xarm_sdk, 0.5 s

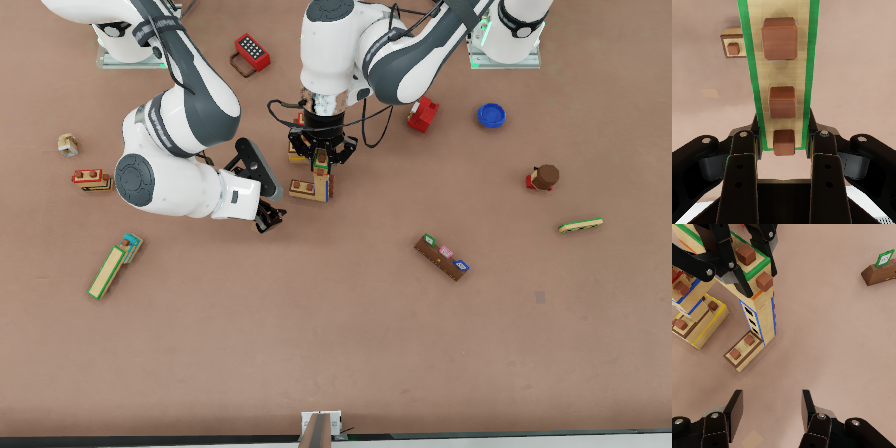R 550 -92 189, -25 44 -87, 87 49 0, 52. L 470 5 195, 27 -5 -96, 22 97 1, 33. Camera 885 16 1050, -32 2 -95, 1 100 2
right.set_servo_cartesian([549.8, -92.4, 189.2, -179.8, -30.1, 119.3])
right.set_gripper_position(500)
left.set_servo_cartesian([470.3, 4.9, 195.3, 179.2, 16.0, 166.9])
left.set_gripper_position(313)

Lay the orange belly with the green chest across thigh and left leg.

right.set_servo_cartesian([549.9, -92.3, 189.3, -179.7, -30.0, 119.2])
right.set_gripper_position(493)
left.set_servo_cartesian([471.8, 3.9, 193.2, 179.8, 15.8, 166.8])
left.set_gripper_position(0)
